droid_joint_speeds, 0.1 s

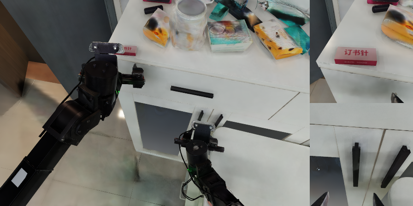R joints 32 103 59 17 32 14, 464 -122 89, 90 -5 -43, -5 -100 2, 46. L joints -25 103 118 -36 -29 -10, 506 159 357, 93 9 -36, 9 -100 -2, 88. Camera 153 -10 788, 50 9 -86, 17 -99 0

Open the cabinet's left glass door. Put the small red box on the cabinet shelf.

[-0.14, 0.36, 0.31, 0.17, -0.06, -0.08, 0.56, 0.13, 0.38, 0.41, 0.06, 0.12, 0.07, 0.00]
